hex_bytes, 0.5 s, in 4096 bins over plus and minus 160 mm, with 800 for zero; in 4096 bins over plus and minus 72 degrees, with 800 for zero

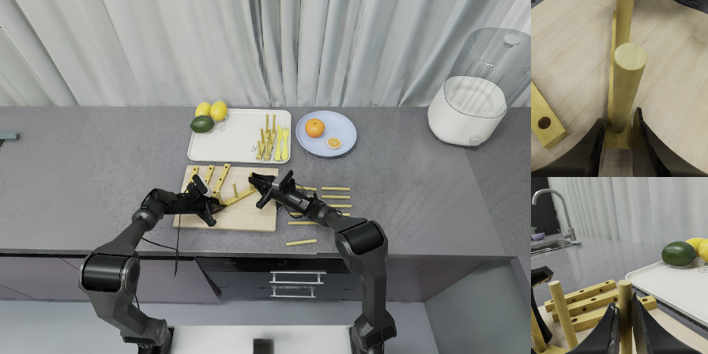R -60 850 564, -85 -1 52, 52 13 85, 8. L -169 906 501, 60 71 37, 52 0 -85, 17. Camera 942, -2 83 56, 100 3 0

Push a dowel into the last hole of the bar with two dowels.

7DA79280380E7F9758FFF7E58058077FC7F1821FFF
